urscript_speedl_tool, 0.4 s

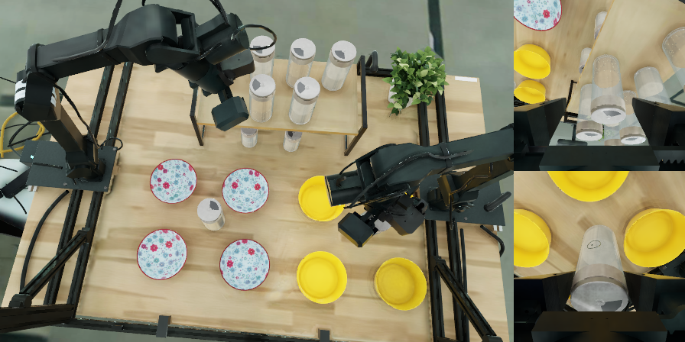R 271 774 153, 20 95 -22, 73 1 68, 56. L -31 644 385, 44 88 15, -31 0 95, 79. Camera 926, 2 95 32, 100 -2 0

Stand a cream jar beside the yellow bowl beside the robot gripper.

speedl(in_tool([-0.013, 0.006, 0.025, -0.22, -0.01, -0.70]), a=5) # right
rq_move(209) # right
speedl(in_tool([-0.046, 0.017, 0.015, -0.15, -0.09, -0.30]), a=5) # left
rq_move(0) # left
